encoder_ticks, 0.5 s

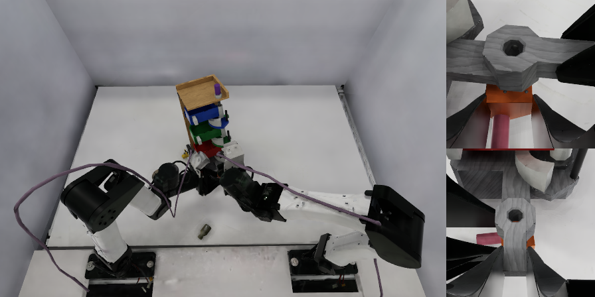R joints 62 82 43 2 34 22, 248 -15 118, 81 33 -49, 38 -93 0, 16. L joints -37 104 22 70 26 -9, 264 9 63, 44 -88 -18, -85 -47 24, 31. Camera -109 9 852, 53 -2 -85, -2 -100 1
2756,2981,2542,2071,2435,2302,16,1624,3228,2296,2843,2348,1949,31

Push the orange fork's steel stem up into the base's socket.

2756,2979,2535,2088,2437,2300,0,1631,3232,2294,2861,2367,1947,0
